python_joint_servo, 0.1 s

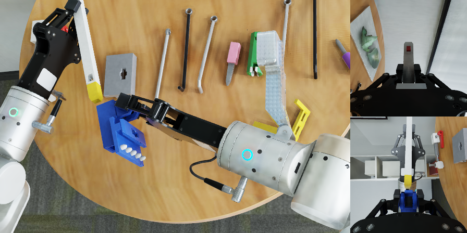R joints 29 20 -40 -64 107 43 18, 494 41 144, 35 94 -7, -3 -6 -100, 24. L joints -19 11 16 -61 -104 7 -12, 643 156 132, 95 -32 -5, 6 3 100, 14. Camera 309 -208 715, 28 31 -91, 10 -95 -29
right.servo_j([0.514, 0.346, -0.706, -1.120, 1.864, 0.756, 0.306])
right.gripper.move(0.024)
left.servo_j([-0.336, 0.188, 0.279, -1.057, -1.816, 0.125, -0.208])
left.gripper.move(0.014)

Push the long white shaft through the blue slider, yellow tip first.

right.servo_j([0.520, 0.323, -0.710, -1.098, 1.868, 0.759, 0.310])
right.gripper.move(0.000)
left.gripper.move(0.000)
